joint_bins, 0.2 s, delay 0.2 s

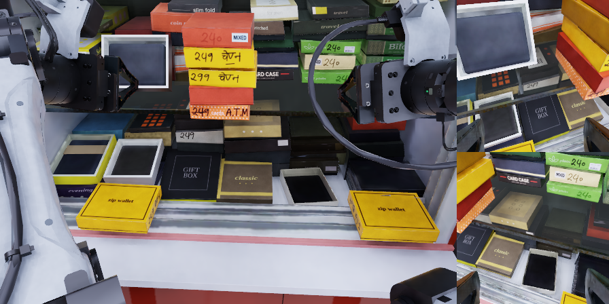R joints 27 29 56 -49 4 1, 188 -148 325, 86 35 -37, 39 -92 2, 77. L joints 34 30 57 -57 45 20, 191 216 321, 90 -25 -36, -25 -97 4, 72. Camera -277 -4 504, 85 9 -53, 10 -99 0

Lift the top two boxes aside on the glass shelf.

149 133 117 157 136 123 199 105 122 117 153 121 113 185
